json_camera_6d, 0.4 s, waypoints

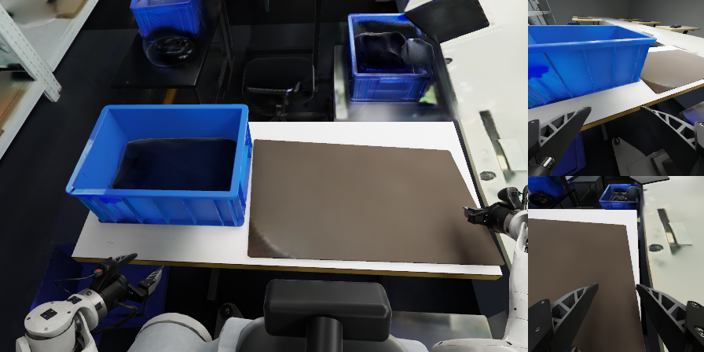R 596 98 947, -1 -14 99, 100 -5 1, 64. L -295 222 846, 41 -30 86, 90 29 -33, 82. Camera 946, -8 -56 -82
{"right": {"position": [0.596, 0.098, 0.947], "rotation": [-0.051, -0.989, -0.136, 0.999, -0.053, 0.006], "gripper": 0.064}, "left": {"position": [-0.295, 0.222, 0.846], "rotation": [0.155, -0.908, -0.389, 0.897, 0.294, -0.331], "gripper": 0.082}}

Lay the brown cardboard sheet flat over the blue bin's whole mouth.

{"right": {"position": [0.611, 0.081, 0.999], "rotation": [-0.020, -0.995, -0.100, 1.000, -0.018, -0.019], "gripper": 0.062}, "left": {"position": [-0.295, 0.222, 0.846], "rotation": [0.155, -0.908, -0.389, 0.897, 0.294, -0.331], "gripper": 0.082}}
